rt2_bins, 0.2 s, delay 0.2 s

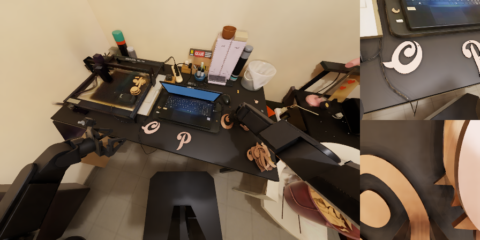R 555 -334 12, 2 -1 -100, -60 -80 0, 16. L 395 304 202, 62 -53 -59, -50 -84 22, 99. Base. Camera 217 27 644, 50 -1 -86, 0 -100 1

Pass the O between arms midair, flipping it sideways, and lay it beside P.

0 125 132 130 131 132 124 229 128 128 128 128 128 128 3 128 128 128
